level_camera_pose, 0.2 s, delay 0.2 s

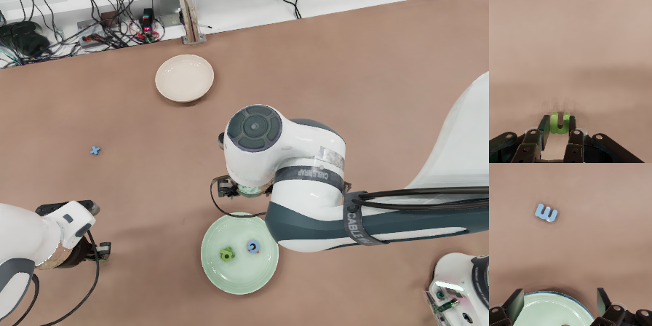R 11 639 181, 0 100 4, 100 0 8, 81. L -375 713 40, -1 100 -2, 99 1 12, 22. Camera 747, 0 92 38, 100 0 0
R503660295500600504600500508081 L406678260499600498599501512022

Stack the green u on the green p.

R493672320500600500596500472084 L425660261501600500599499513000
